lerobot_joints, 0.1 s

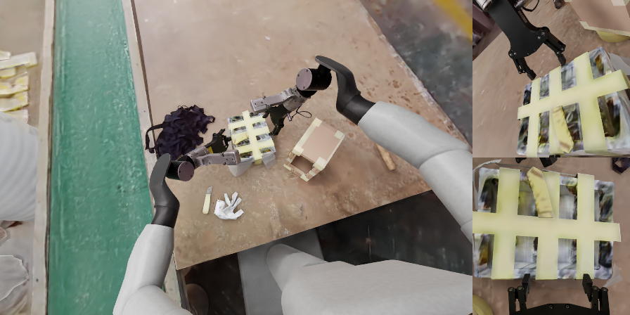R joints 68 8 -72 -40 3 16 68, 553 2 87, 3 40 -91, 99 11 9, 71. L joints -20 43 33 -80 10 -13 -36, 522 171 79, 54 -65 -54, -76 -10 -64, 0. Camera 186 164 778, 34 -1 -94, -17 -98 -5
{"right_j1.pos": 67.8, "right_j2.pos": 7.7, "right_j3.pos": -72.0, "right_j4.pos": -40.0, "right_j5.pos": 2.7, "right_j6.pos": 16.1, "right_j7.pos": 67.5, "right_grip.pos": 100, "left_j1.pos": -20.4, "left_j2.pos": 43.4, "left_j3.pos": 32.7, "left_j4.pos": -79.7, "left_j5.pos": 10.0, "left_j6.pos": -13.4, "left_j7.pos": -36.4, "left_grip.pos": 0}

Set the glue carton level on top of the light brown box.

{"right_j1.pos": 68.7, "right_j2.pos": 9.3, "right_j3.pos": -76.4, "right_j4.pos": -40.1, "right_j5.pos": 7.6, "right_j6.pos": 15.3, "right_j7.pos": 65.7, "right_grip.pos": 100, "left_j1.pos": -21.8, "left_j2.pos": 43.1, "left_j3.pos": 33.2, "left_j4.pos": -76.1, "left_j5.pos": 10.1, "left_j6.pos": -17.2, "left_j7.pos": -37.2, "left_grip.pos": 2}
